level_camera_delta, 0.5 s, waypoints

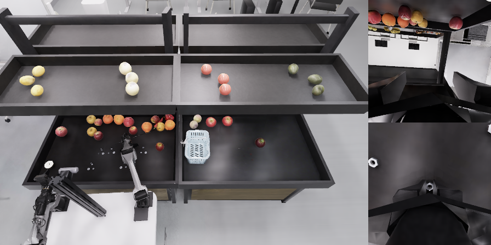R -469 1613 879, 0 100 -1, -92 0 -38, 11. L -902 1351 590, -12 15 98, -99 9 -13, 86. Camera 1627, 0 80 60, 100 0 0

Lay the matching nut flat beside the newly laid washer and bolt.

R545458403499501500494 L500500500
